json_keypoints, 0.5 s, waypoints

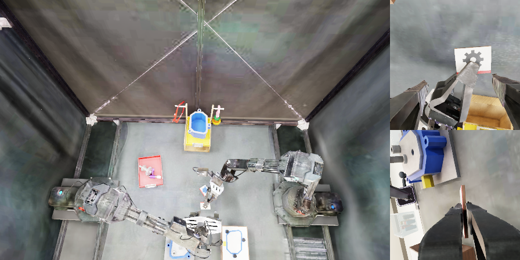R -15 -42 70, -66 52 -54, 55 -16 -82, 2. L -62 -46 117, 47 -25 -85, 7 97 -24, 60. Camera -167 16 1135, 44 0 -90, 2 -100 1
{"right": {"points": [63.9, -104.7, 135.3, -21.1, -40.5, 79.0, -8.9, -44.1, 60.9]}, "left": {"points": [-118.0, -16.5, 218.4, -59.0, -7.6, 106.9, -64.8, -84.9, 126.3]}}

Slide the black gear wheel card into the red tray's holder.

{"right": {"points": [65.8, 54.9, 195.7, 9.7, 110.0, 104.4, 28.1, 112.9, 97.1]}, "left": {"points": [-119.4, -16.0, 222.3, -60.8, -7.3, 110.6, -66.4, -84.4, 130.1]}}
